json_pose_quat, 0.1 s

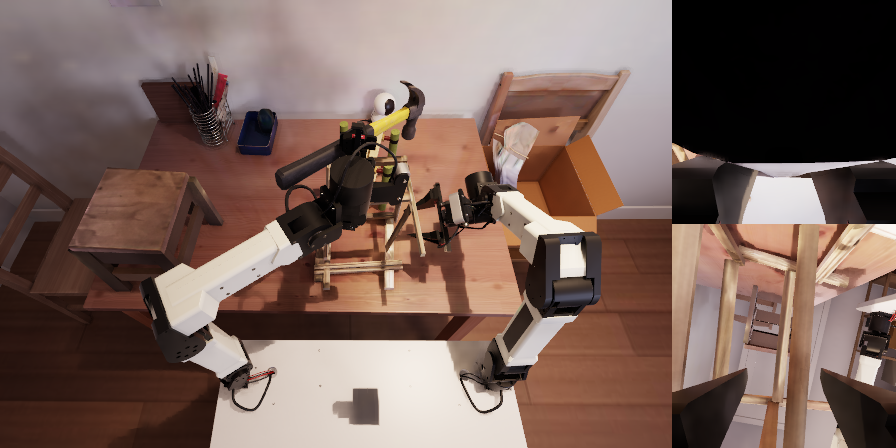R 328 -114 178, 0 95 -31, -97 -7 -22, 62. L 346 20 457, 99 -12 -6, 6 -6 100, 32. Camera -137 46 931, 52 3 -85, 1 -100 -2
{"right": {"position": [0.328, -0.114, 0.178], "rotation": [0.461, -0.634, 0.501, 0.367], "gripper": 0.062}, "left": {"position": [0.346, 0.020, 0.457], "rotation": [0.502, 0.558, 0.469, 0.465], "gripper": 0.032}}

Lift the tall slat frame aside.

{"right": {"position": [0.316, -0.115, 0.168], "rotation": [0.434, -0.616, 0.521, 0.401]}, "left": {"position": [0.344, 0.020, 0.463], "rotation": [0.515, 0.551, 0.470, 0.458], "gripper": 0.000}}
